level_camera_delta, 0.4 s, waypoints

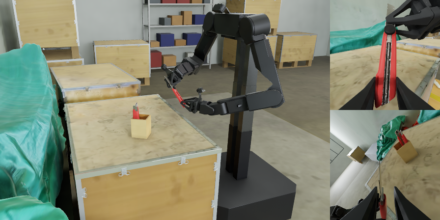R 31 434 1610, -26 21 -94, -70 64 33, 25. L 105 522 1560, -90 -9 43, 43 0 90, 31. Base. Camera 628, 0 34 94, 100 0 0

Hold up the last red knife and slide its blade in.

R517524488500501501501 L500500500500500500484 B500500500
